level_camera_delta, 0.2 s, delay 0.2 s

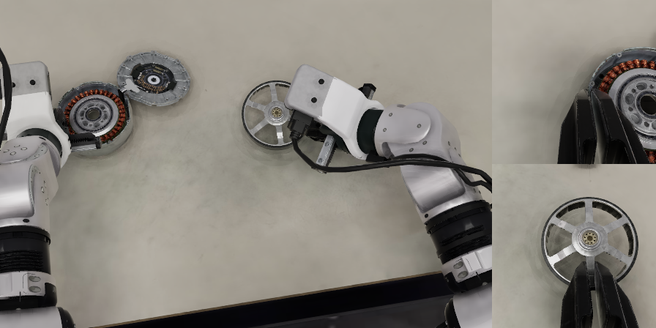R 65 645 363, -66 60 45, 38 -25 89, 7. L -235 658 377, -10 65 75, 99 -2 14, 3. Camera 692, 0 90 43, 100 0 0

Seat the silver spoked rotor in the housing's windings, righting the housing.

R500500500500500500493 L501481500499500501497
